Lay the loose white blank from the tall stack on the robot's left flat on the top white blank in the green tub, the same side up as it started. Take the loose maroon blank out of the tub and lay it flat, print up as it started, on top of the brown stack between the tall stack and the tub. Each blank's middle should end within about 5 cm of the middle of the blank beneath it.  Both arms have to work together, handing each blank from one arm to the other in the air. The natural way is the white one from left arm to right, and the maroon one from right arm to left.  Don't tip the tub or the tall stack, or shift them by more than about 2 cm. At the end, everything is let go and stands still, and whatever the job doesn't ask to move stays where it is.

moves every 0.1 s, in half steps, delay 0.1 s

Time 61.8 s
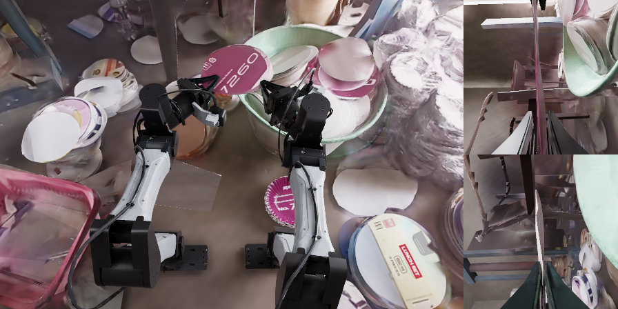C560 R518631380454502589501600498005 L489631384569498572501600502013

L502502500498500498495
L502502500498500498495
L500502500500500500495
R498504502 L500500500500500500495
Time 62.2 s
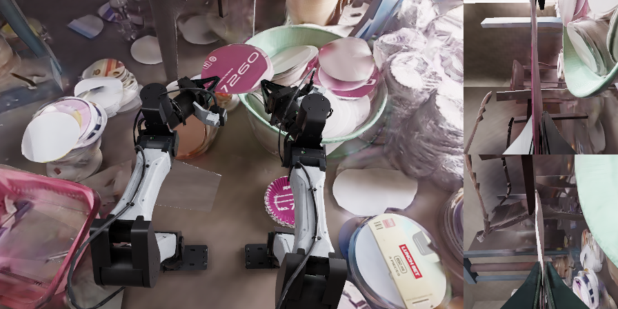C560 R518631380454501589500600498005 L489631384569498572502600501005

R498504502
R498504502
R498504500
R498504500 L500500500502500502507
R500504502
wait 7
R500502500500500500530
R500502500500502500530
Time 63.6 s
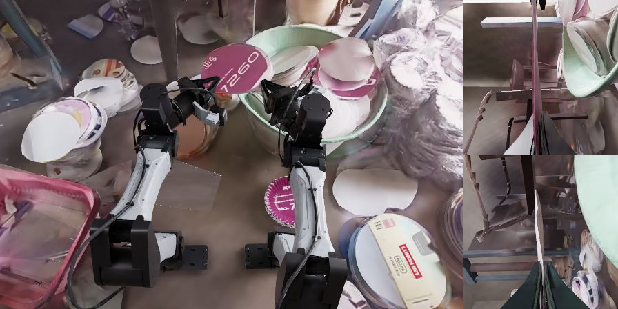C560 R518631380454502589501600498012 L489631384569498572501600502004

R500500500500502500516
hold
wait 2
R505496490
R511496479
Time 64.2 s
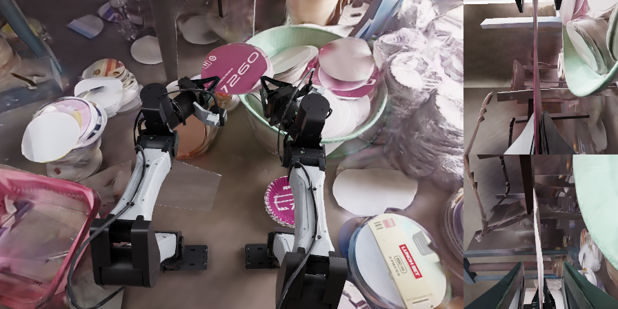C560 R518632380454502589501600498035 L489631384569498573501600502004

R523494456502498502500 L476504498498496500500
R530490436 L452506497498492502500
R518490443504488502500 L428510495496486504500
R501490456502480502500 L415512487496486506500
